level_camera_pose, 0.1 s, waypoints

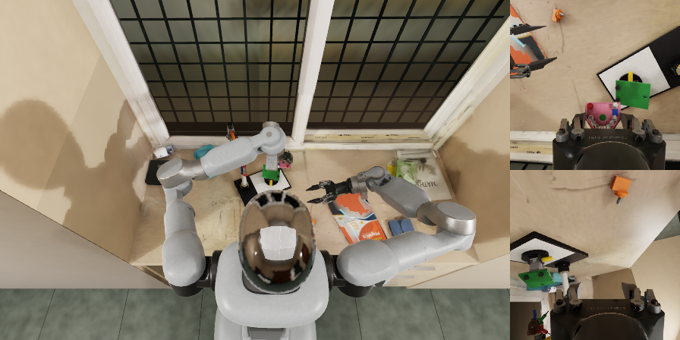R 214 1153 540, -91 40 -5, -4 -22 -97, 63. L 102 1064 656, 23 94 26, -97 19 17, 55. Camera 1309, -2 86 50, 100 2 0
R554788385409540495496478403063 L525766414523594526403519517055

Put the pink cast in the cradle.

L524769417519597512403521490014
